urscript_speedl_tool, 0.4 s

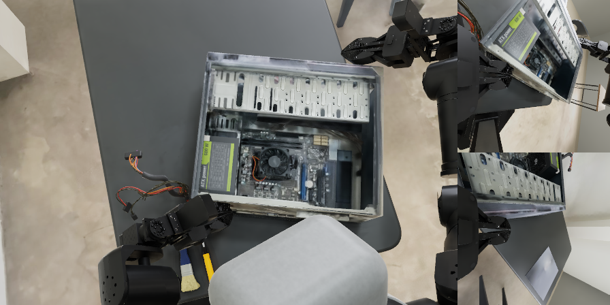R 284 997 495, -68 70 22, 30 -2 96, 0. L -1 1005 107, 63 73 26, 41 -3 -91, 0. Camera 1141, 0 97 24, 100 0 0

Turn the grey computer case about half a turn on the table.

speedl(in_tool([-0.061, -0.022, -0.064, 0.03, 0.02, -0.02]), a=5) # right
rq_move(255) # right
speedl(in_tool([-0.007, -0.102, 0.006, 0.09, -0.29, -0.10]), a=5) # left
rq_move(255) # left
